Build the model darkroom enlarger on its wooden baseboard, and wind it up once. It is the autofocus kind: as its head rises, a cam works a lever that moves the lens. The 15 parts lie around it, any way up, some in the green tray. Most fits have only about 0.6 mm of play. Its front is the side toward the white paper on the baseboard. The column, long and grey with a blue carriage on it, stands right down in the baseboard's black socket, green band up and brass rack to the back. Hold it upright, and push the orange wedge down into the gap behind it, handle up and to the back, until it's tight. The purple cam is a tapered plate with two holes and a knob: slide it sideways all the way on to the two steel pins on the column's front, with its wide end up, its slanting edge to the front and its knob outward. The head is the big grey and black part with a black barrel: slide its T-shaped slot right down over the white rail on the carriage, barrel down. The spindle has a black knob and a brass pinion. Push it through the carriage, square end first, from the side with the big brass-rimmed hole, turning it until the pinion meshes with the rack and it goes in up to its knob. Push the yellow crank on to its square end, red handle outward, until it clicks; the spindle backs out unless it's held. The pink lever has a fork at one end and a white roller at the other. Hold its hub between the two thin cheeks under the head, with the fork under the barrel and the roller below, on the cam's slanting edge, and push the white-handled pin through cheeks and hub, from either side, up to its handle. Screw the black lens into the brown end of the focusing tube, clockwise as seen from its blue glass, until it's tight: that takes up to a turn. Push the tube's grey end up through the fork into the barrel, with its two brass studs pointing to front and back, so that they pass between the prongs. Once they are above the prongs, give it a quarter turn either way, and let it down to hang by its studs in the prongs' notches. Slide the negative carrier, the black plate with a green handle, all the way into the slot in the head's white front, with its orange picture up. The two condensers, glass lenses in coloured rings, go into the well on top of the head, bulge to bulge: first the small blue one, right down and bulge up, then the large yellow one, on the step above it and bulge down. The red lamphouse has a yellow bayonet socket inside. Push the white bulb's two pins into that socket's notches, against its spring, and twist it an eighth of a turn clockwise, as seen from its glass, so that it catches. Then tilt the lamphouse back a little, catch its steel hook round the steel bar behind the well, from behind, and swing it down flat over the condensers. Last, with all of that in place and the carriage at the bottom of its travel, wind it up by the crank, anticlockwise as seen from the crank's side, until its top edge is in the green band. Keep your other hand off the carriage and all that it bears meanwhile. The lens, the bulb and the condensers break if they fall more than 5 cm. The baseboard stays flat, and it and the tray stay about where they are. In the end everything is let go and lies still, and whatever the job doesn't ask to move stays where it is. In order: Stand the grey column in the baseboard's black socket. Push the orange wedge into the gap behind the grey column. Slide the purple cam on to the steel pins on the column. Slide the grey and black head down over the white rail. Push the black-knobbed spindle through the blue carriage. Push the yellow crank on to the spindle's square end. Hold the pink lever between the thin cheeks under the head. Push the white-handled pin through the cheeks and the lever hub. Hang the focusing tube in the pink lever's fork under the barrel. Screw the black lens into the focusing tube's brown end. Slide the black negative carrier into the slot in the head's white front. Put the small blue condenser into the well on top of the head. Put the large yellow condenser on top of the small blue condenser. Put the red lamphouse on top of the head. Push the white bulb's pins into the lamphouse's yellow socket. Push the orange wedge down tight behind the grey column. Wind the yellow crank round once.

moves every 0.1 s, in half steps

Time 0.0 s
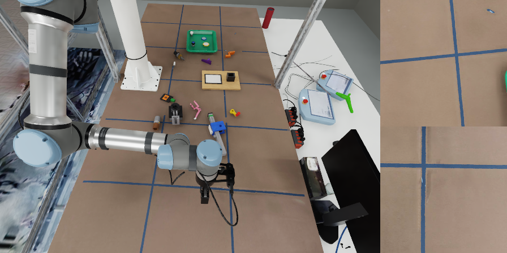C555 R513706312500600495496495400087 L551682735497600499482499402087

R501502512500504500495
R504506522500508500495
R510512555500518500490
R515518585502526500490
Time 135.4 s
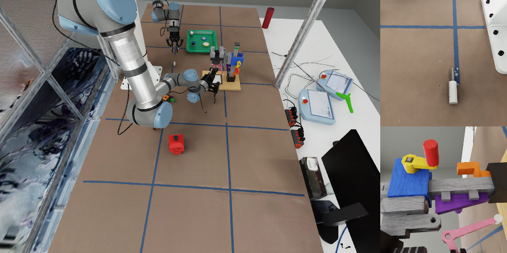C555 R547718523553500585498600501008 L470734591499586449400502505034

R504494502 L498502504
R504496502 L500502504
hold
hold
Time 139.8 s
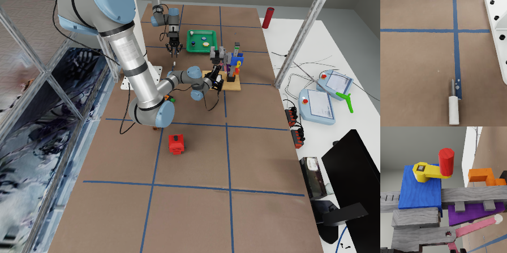C555 R551713523553501585498600501008 L469740582499586449400501505034

L498552462
L499550468
L499542476
L500534480
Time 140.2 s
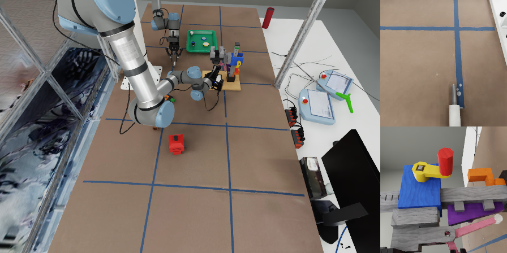C555 R551713523553501585498600501008 L469745578499586450400501505034

L501522488
L501514492
L502508496
L502506498
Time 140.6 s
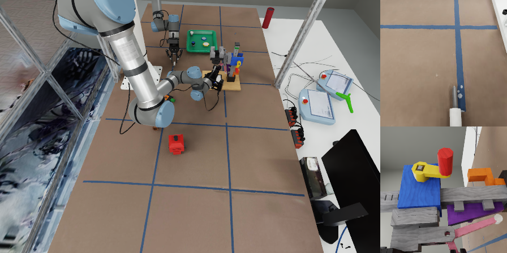C555 R551713523553501585498600500008 L469747576499586450400501505034

hold
hold
hold
hold
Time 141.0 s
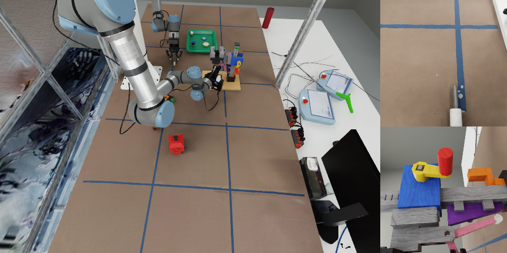C555 R551713523553501585497600500008 L469748576499586450400501505034

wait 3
L500498500
L500496500
L500496500500498500466
L500496500500498500466
L500498502500500500466
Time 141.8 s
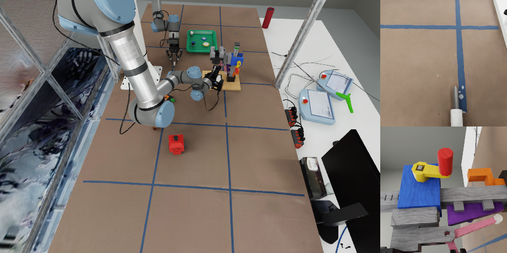C555 R551713523553501585497600500008 L469748576499586449400502505026

hold
L498500502500500502482
L498500502500500502487
L498500500500500502487
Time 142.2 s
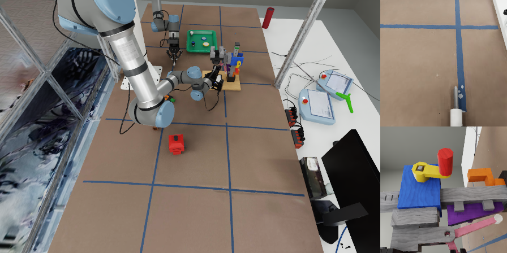C555 R551713523553501585498600500008 L469748576499586450400501505013

L500500500500500500487
hold
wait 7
L498484500
L500470500
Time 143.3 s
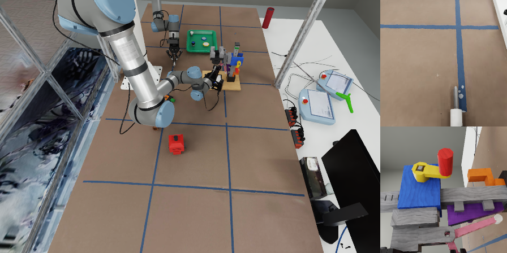C555 R551713523553501585498600500008 L469747576499586449400501505013

L506444501500500498490
L513422505499500494490
L541410506500500480490
L565406507499498468490
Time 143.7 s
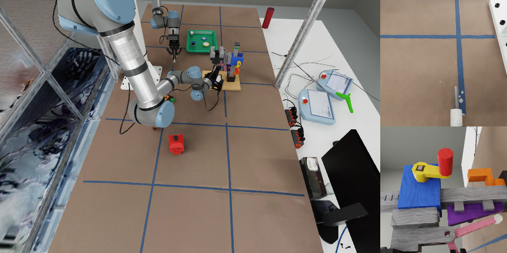C555 R551713523553501585498600500008 L471739577501586449400504505013

L611398502499498450490
L646392496497498436490
L679390485498498424490
L703388476497498416490
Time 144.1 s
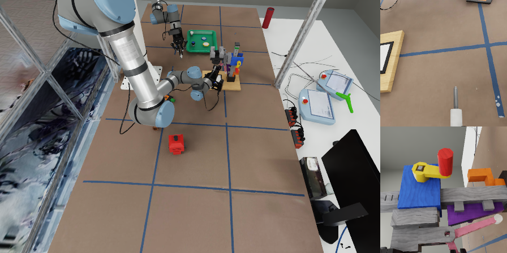C555 R551713523553501585498600500008 L486727576522583448404528504013

L719398462498498412490
L728406449497498412490
L732420435497496412490
L733434426497496414490
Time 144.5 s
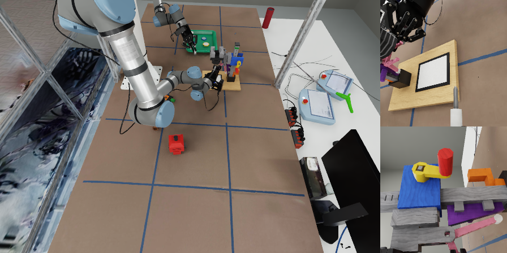C555 R551713523553501585498600500008 L513716570551568447421561503013

L734448416497496418490
L734458408497496420490
L716470410498498428490
L698478412499498436490
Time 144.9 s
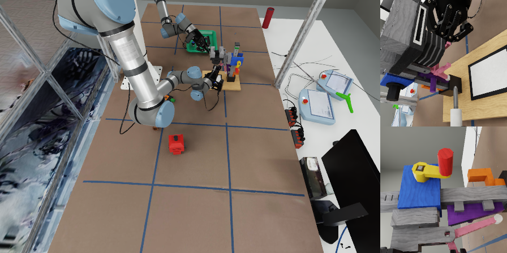C555 R551713523553501585498600500008 L540711559571547447445584501013

L657488427499498450490
L624494440500498460490
L585498453499498474490
L556498460498498484490
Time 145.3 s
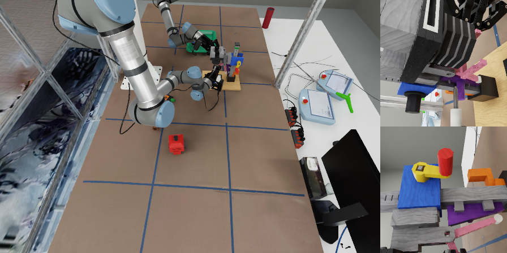C555 R551713523553501585498600500008 L556711551578534448461592501013

L533498466499500490490
L517498470
L510498479
L507498487
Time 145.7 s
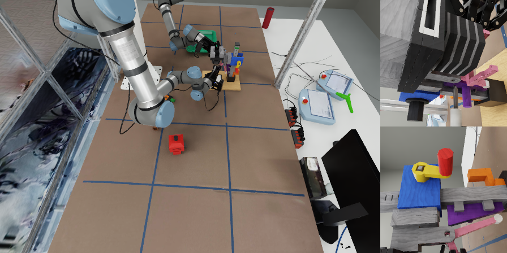C555 R551713523553501585498600500008 L559711548579531448464593501013

L503498494
L504500498
L502500500
hold
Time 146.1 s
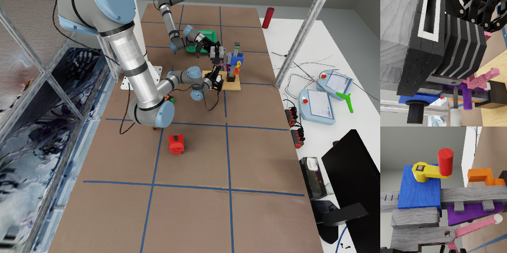C555 R551713523553501585498600500008 L559711547579531447464593501013

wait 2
R502500500500502500492 L502498498
R504500500502504502492 L501498494
L501498494
L499498492
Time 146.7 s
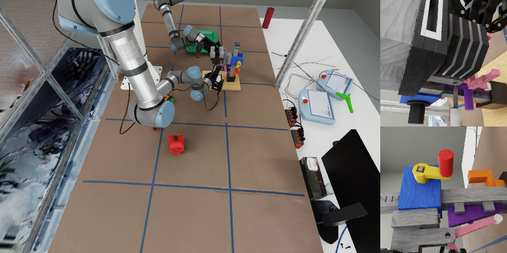C555 R552713523553501584497600501008 L559710546579531447464593500013

L499500490
L499500488
L498502484
L498502482
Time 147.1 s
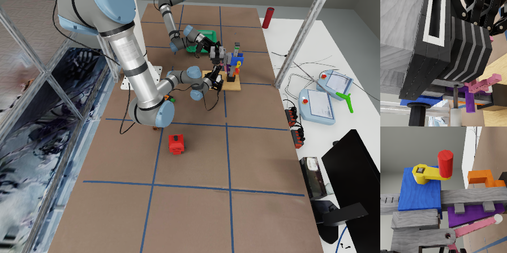C555 R552713523554500584497600502008 L559710545579531447464593500013

L498504480
L496504480
L494502481
L494502483
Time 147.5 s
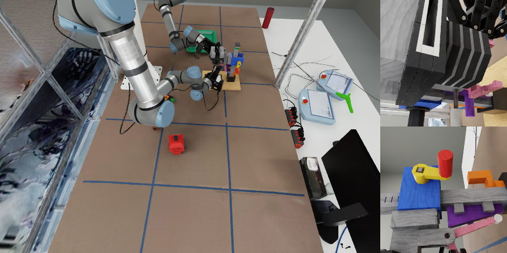C555 R552713523554500584497600502008 L559710544579531448464593500013

L497500488
L497500492
L497500494
L497500494
L496500496
L496502496
L496500496
L498500496
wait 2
R500498500 L498500496
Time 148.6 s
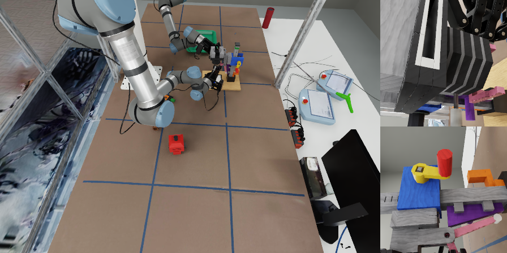C555 R552713523554501584497600501008 L559710542579531448464593501013

R498498500 L498500496
L497500492
L499500488
R498498500502500500514 L498500486500498502490
R498500498502500500510 L500502486
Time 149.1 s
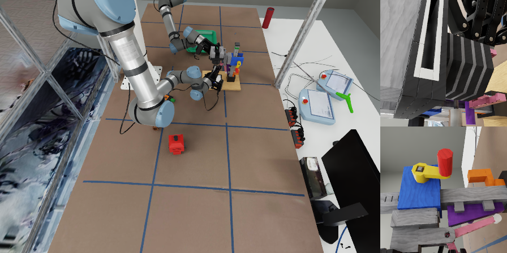C555 R552713523554500584497600501008 L559710541579531448464593500013

R495500492502500500510 L501502488
R491500487500500500510 L501502490
R481500470500500500507 L501502492
R473500455
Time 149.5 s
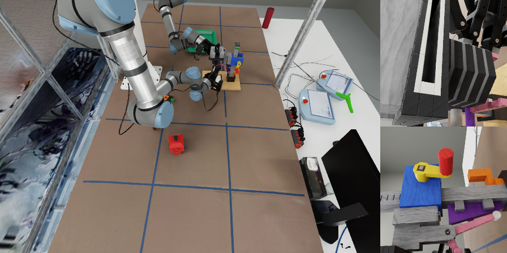C555 R550713522554500584497600502018 L559710539579531448463593500013

R466500441
R461500436
R466500441
R471502451
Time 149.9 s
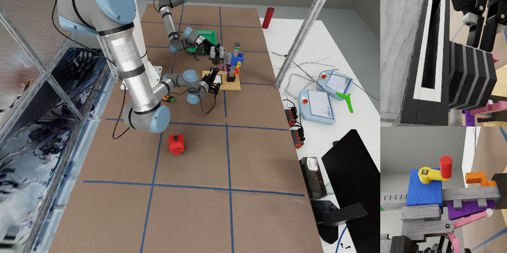C555 R546713515554500584497600502018 L559710539579531448463593500013

R480502466
R488502479
R495500488
R497500494
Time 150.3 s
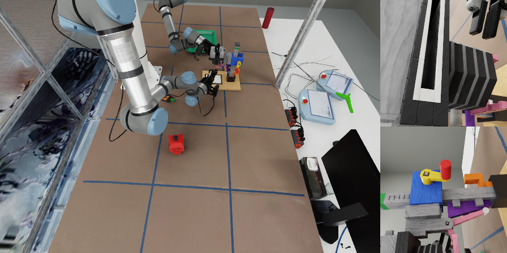C555 R544713512554500584497600502018 L559710539580531448463593500013

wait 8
L500498496
L499500492
L499500488
L498500486
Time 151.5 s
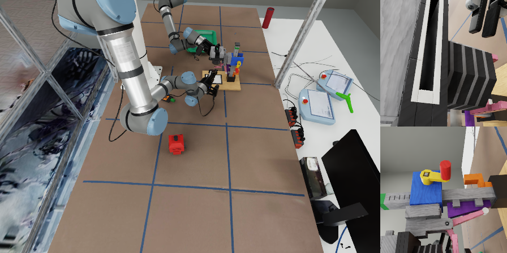C555 R544713511554500584497600502018 L559710539580532448463593500013

L498500486
L499500488
L497500488
L497500490
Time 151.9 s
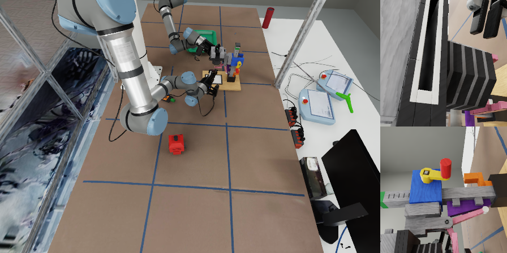C555 R544713511554500584497600502018 L559710538580531449464593500013

L495500492
L495500492
L495500494
L495500494
L495500494
L495500494
L495500494
L495500494
L495500494
L495500494
L497500494
L498500496
L500500498
L500500500
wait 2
L500500500500500500519
L500500500500500500519
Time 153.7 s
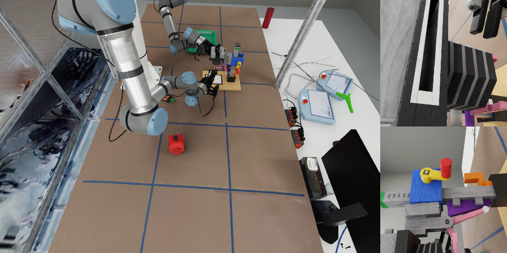C555 R544713511554500584497600502018 L560710538580532448463593500013

L500500500500500500519
L500500500500500500519
L500500500500500500509
L500498498
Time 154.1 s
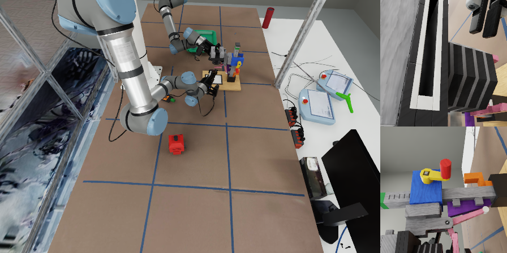C555 R544713511554500584497600502018 L560710538580532449463593501032

L500498498
L500498498
L500498498
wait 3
L492496503
L487494507
L472490519
L457488529
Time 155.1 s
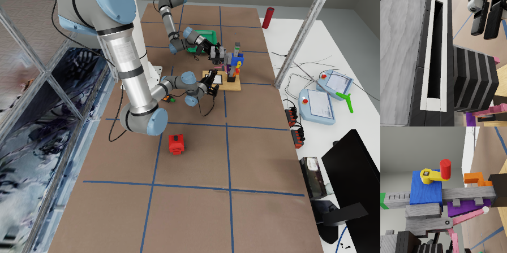C555 R544713511554500584497600502018 L558709539580531448463593500032

L446484536
L438480541
L444482536
L453486531
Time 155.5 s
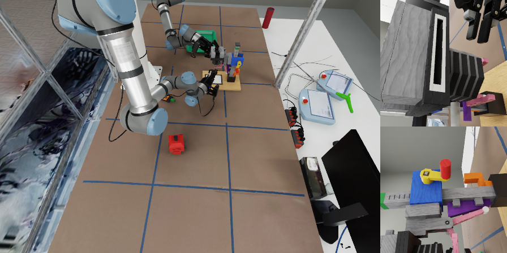C555 R544713511554500584497600502018 L552707543580531448463593500032

L468492522
L479496514
L489500507
L492502505
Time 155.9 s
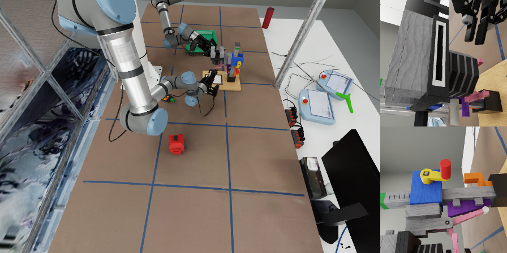C555 R544713511554500584497600502018 L549706545580531448463593500032

L496502502
L496502502
L498502502
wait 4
L504502500500500500488
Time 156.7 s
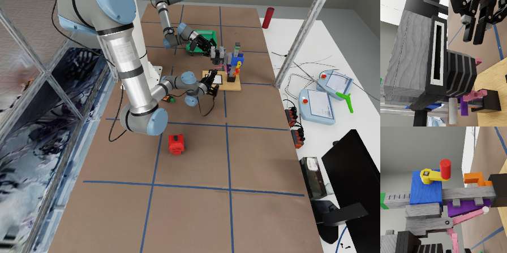C555 R544713511554500584497600502018 L549706545580532449463593501032

L510504501500500500488
L522510502500500500477
L536514502500500500477
L547516503500500500479
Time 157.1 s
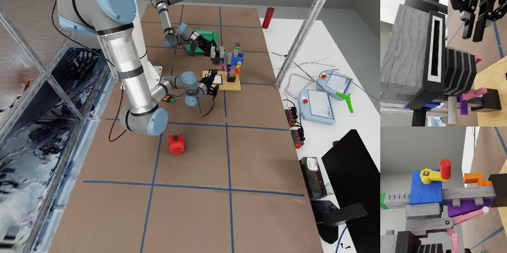C555 R544713511554500584497600502018 L550707545580532449463593501020

L555520502500500500480
L557520504500500500490
L559520504500500500491
L551518503
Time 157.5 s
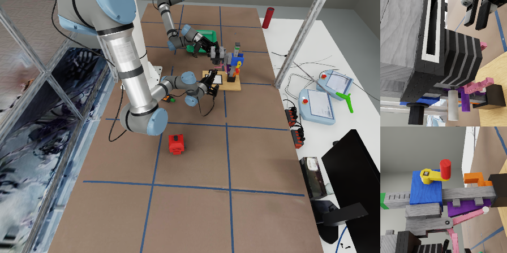C555 R544713511554500584497600502018 L557710546580532449463593501000

L542514501
L528508501
L518504500
L510502499
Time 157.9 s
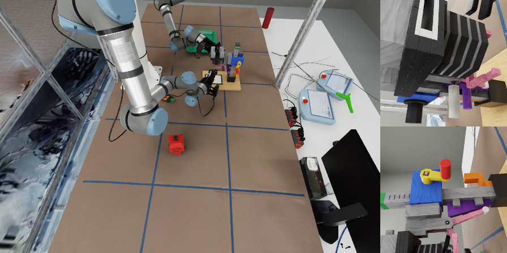C555 R544713511554500584497600502018 L560711546580532449463593501000

L506500497
L505498493
L503498492
L503498488
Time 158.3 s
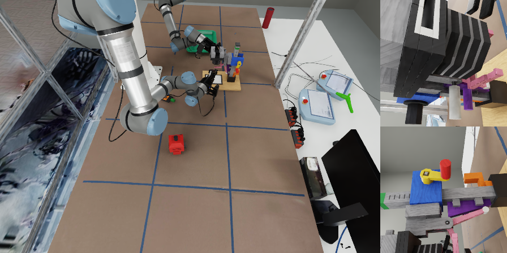C555 R544713511554500584497600502018 L561711545580532449463593501000

L501498488
L500500486
L500500486
L498500484
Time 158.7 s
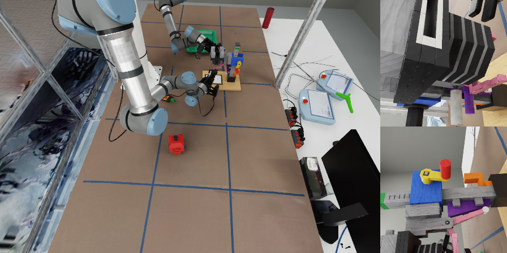C555 R544713511554500584497600502018 L561711544580532449463593501000

L498500484
L497502486
L497502488
L497502492
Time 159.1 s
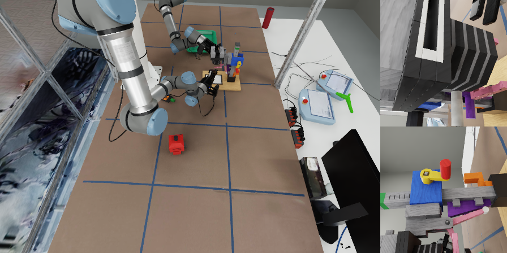C555 R544713511554500584497600502018 L561711542580532449463593501000

L498502496
L498502498
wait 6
L500498498
hold
L500498496
L500498496
L500498496
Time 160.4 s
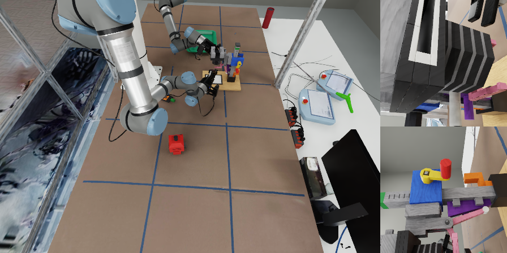C555 R544713511554500584497600502018 L561711542580532449463593501000

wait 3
L496498502
L493498507
L484494520
L473490531
L468488542
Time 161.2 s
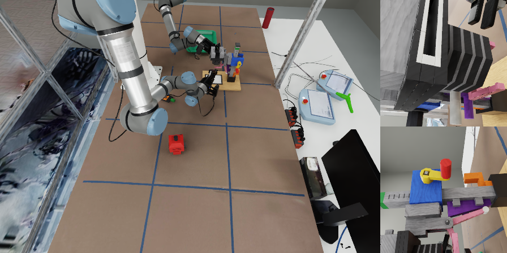C555 R544713511554500584497600502018 L560710542580532449463593501000

L463486548
L466488542
L472490537
L481494526
